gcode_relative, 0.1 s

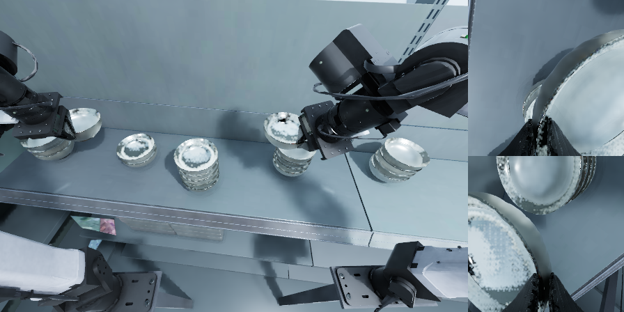R 251 -123 225, 43 18 -89, -83 -31 -47, 10. L 304 430 204, 28 5 -96, 95 15 29, 11. Camera -35 44 527, 64 -3 -77, -3 -100 2

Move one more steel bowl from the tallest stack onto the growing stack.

T1 G91 G1 X-1.0 Y13.6 Z0.7 A-0.1 B0.0 C1.6 S0.0
T2 G91 G1 X3.0 Y11.9 Z-1.1 A0.0 B0.0 C1.1 S0.0
